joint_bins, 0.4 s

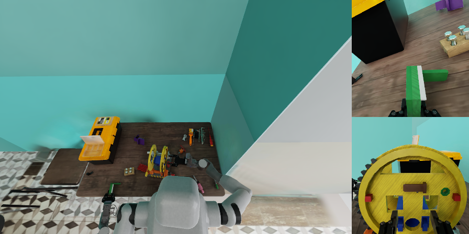R joints 30 42 -64 -94 46 -18 34, 366 61 156, 14 99 3, 99 -14 0, 52. L joints 66 12 -34 -97 -15 -38 -12, 161 522 35, 96 18 -23, 8 -92 -38, 18. Camera -48 -1 1192, 64 1 -77, 0 -100 -1

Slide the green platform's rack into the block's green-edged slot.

128 128 128 128 128 128 128 192 131 146 128 109 110 132 112 0
